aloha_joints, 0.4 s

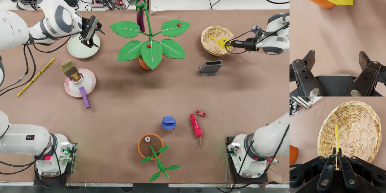R joints 2 24 -14 -124 93 130 -88, 622 -501 101, 47 62 -62, 21 -77 -60, 4. L joints -2 11 -17 -121 -34 141 128, 572 284 209, 8 -47 -88, -86 41 -30, 75. Camera -84 17 1053, 35 1 -94, 0 -100 -1
[-0.027, 0.191, -0.289, -2.112, -0.602, 2.467, 2.230, 0.88, 0.044, 0.425, -0.244, -2.171, 1.621, 2.261, -1.530, 0.05]

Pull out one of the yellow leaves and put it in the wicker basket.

[0.093, 0.527, -0.342, -1.738, -0.804, 2.165, 2.314, 0.88, 0.039, 0.464, -0.235, -2.146, 1.680, 2.265, -1.558, 0.01]
